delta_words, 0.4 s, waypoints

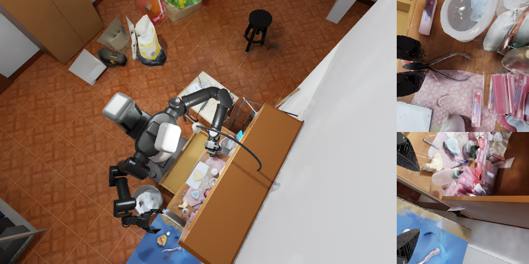R -242 1426 -173, 79 60 -11, -12 -2 -99, 92. L 121 1510 316, 13 99 -4, -33 0 -94, 13. Camera 1705, 0 95 32, 100 0 0

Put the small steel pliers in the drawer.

L left 105 down 16 away 116 tipnear 1 cw 7 tipright 1 close 13
